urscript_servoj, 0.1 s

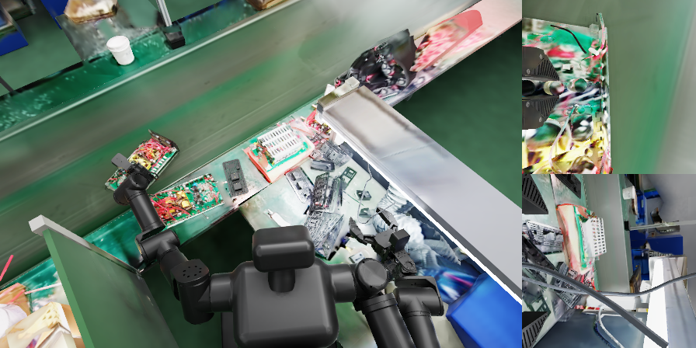R joints 88 -7 -53 -159 -52 -2 26, 265 -334 235, 93 27 -26, 27 -96 -4, 108. L joints -49 32 11 -53 51 55 49, 618 621 36, 36 48 -80, 80 -60 0, 19. Camera -132 48 1278, 49 -2 -87, -9 -100 -2
servoj([1.5440, -0.1235, -0.9197, -2.7672, -0.9029, -0.0335, 0.4458]) # right
rq_move(0) # right
servoj([-0.8604, 0.5557, 0.1879, -0.9191, 0.8920, 0.9625, 0.8563]) # left
rq_move(210) # left

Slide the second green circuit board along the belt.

servoj([-0.8480, 0.5782, 0.1910, -0.9466, 0.9024, 0.9800, 0.8316]) # left
rq_move(255) # left
